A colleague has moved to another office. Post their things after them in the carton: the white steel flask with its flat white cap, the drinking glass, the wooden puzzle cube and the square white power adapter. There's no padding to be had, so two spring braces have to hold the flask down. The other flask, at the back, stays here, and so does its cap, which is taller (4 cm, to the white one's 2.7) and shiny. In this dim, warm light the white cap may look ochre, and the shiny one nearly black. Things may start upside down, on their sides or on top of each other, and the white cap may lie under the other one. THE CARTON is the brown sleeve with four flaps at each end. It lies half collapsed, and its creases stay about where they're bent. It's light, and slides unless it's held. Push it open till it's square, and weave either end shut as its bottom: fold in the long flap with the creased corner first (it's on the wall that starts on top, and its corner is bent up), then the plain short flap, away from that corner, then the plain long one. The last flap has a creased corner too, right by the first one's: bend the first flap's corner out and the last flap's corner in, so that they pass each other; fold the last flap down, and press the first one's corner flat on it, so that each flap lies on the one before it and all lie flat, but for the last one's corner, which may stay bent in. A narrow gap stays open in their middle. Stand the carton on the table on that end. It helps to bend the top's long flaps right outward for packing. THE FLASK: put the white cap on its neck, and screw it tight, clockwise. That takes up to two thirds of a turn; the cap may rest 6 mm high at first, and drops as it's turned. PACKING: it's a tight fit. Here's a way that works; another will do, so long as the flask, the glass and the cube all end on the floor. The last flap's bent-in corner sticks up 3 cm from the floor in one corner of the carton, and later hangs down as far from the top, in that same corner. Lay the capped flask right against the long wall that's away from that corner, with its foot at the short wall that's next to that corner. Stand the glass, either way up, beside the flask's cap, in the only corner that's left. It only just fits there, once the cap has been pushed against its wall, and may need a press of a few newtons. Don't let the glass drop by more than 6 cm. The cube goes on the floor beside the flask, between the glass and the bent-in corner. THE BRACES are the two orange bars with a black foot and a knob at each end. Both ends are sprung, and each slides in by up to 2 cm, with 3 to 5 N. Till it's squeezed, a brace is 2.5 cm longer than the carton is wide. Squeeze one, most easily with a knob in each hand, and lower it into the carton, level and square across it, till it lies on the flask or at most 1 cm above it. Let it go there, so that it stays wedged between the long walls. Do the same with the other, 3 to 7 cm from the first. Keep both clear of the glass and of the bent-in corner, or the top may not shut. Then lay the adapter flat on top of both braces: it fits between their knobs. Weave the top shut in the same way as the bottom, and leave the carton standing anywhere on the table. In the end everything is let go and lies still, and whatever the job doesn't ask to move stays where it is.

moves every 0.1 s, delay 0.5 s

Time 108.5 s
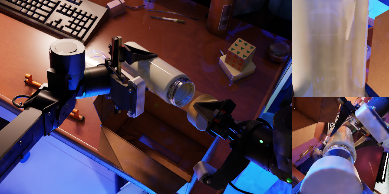C559 R524643327440541568442418499060 L505657358590525536493590456065

R497496503 L502499498
R497497503 L502499498
R497497503 L502499499
R497497503
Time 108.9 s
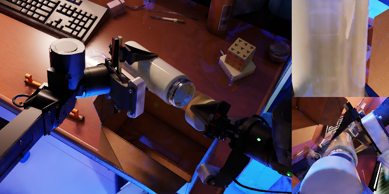C559 R523645328437543565437423489060 L505657358590525536492590457065

R497497504
R497497504
R498496503
R498495502
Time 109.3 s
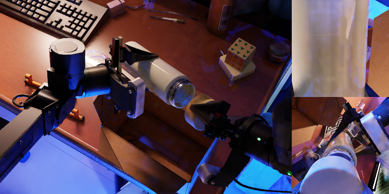C559 R523644328436542564437423489060 L505657358590525535492590457065

R498495502
R498495503
R498495503
R498496502
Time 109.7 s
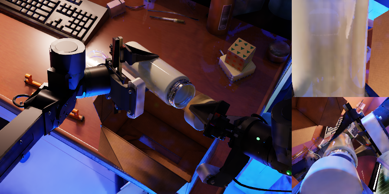C559 R523645328436543564437423489060 L505657358591524535492590457065

R498496502
R498496503
R498496503
R498496502
R498496502
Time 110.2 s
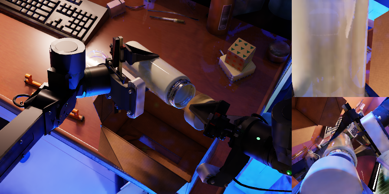C559 R523644328436543564437423489060 L505657358591524534492590457065

R498497503
R498496503
R498496503
R498496502
R498496502
R496497506502499501490
R494498509503499502490
R493498510503499502490
R493498510503499502490
R493499510503499502490
R493499511503499503490
R492500511502499502490
R491501512502500502490
R491501512
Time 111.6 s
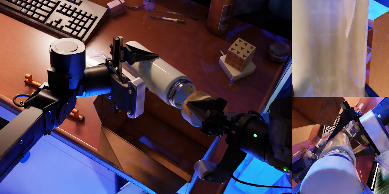C559 R521644330435541564438423487060 L505657358591524534492590457065

R492499512
R492500510
R495500508
R496500507
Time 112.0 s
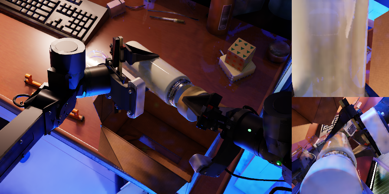C559 R520646333435539565439422485060 L505657358591524534492590457065

R495500508
R494501509
R494501509
R496500507
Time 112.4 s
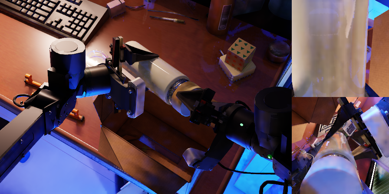C559 R517646337434538565440422484060 L505657358591524535492590458065

R497500505 L502499498
R498500503 L503499497
R498500503 L503499497
R498500503 L503499497
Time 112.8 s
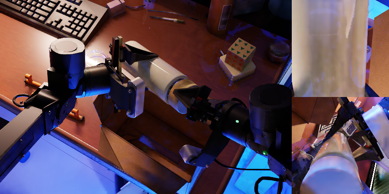C559 R516647338434538565440422484060 L505657359590524535492590458065

R498500503 L502499497
R498499503 L503499497
R498499503 L502499497
R498499502 L503499496
R498499502 L503499496
R499499502 L503499496
R499500502495502507490 L503499496
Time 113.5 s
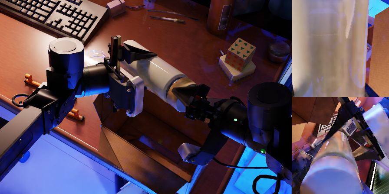C559 R515647339434538565440422484060 L504657359590524536493590457065

R499500502490505513490 L503499496
R498500502487507517490 L503499496
R499499501486507518490 L503499496
R499500501486508519490 L503499496
R499500501486508519490 L503499496
R499500502486508519490 L503499496
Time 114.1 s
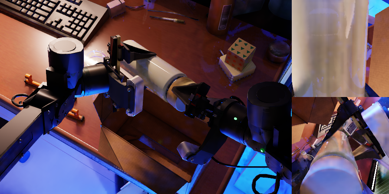C559 R515647339434537565443419488060 L504657359590525537493590457065

R499500502486507518490 L503499496
R499500502486507518490 L503499496
R499500502486508519490 L503499496
R499500501486508519490 L503499496
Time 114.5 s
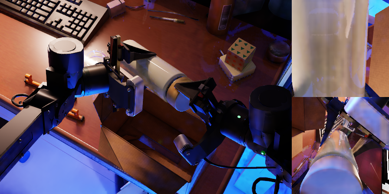C559 R515647339432533566461408506060 L504657359590525537493590458065

R499500501486508518490 L503499497
R500500501486508518490 L502499497
R500501501486508518490 L502499497
R500501502486508518490 L503499497
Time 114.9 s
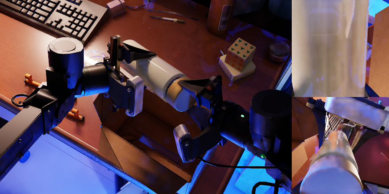C559 R515647339431529567484405525060 L504657359590524537493590458065

R499500502486508518490 L502499497
R499501502486508518490 L502499497
R499501501486508518490 L502499497
R500500501486508518490 L503499497
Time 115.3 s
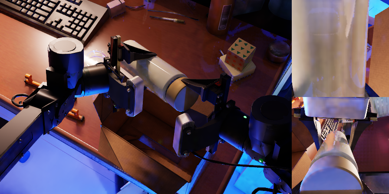C559 R515648339432525569508409541060 L504657359590524536493590457065

R500501502486508518490 L503499497
R500501502486508518490 L502499497
R500500500500500500490 L502497498
R500500500500500500490 L503493499503502498490
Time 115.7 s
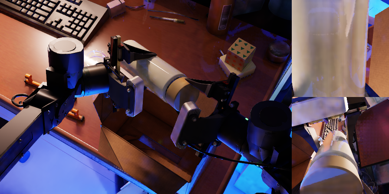C559 R515648339433522571532422553060 L504657359590524536493590458065

L503493500503502498490
L499497501
R500502500 L498497501
R500502500 L498498502
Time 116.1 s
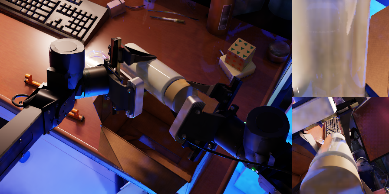C559 R515649338434521573544433559060 L504659358590527535492589454065

R501502502494503506490 L498498502
R502503504489506512490 L498498501
R502503504486508516490 L498498502
R503502504485509517490 L499498501
